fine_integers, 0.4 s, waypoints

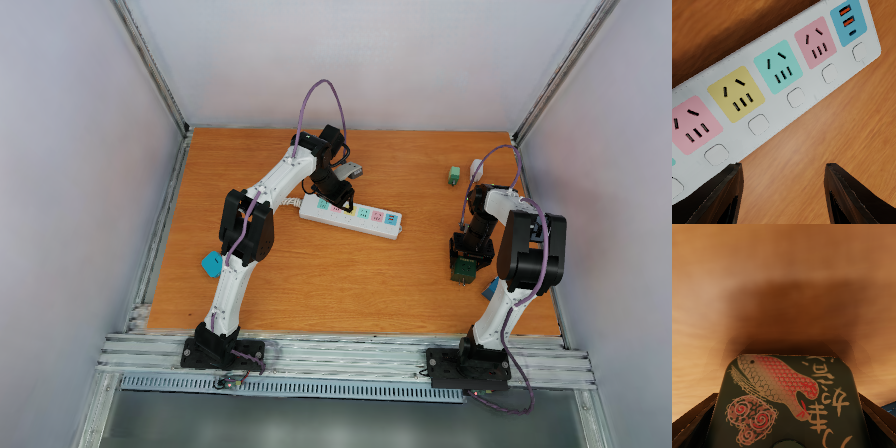R 257 -324 29, -35 6 -93, -17 -99 0, 58. L 394 17 110, -11 -43 -89, -64 -66 40, 44. Camera -137 24 999, 47 1 -88, 4 -100 1
25707,-32355,2888,-30495,2537,5592,5768,39416,1720,10984,25062,-9483,715,4410

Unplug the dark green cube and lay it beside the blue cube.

25116,-32358,2879,-30440,2545,5993,4086,39409,1723,10974,25074,-9487,727,4486
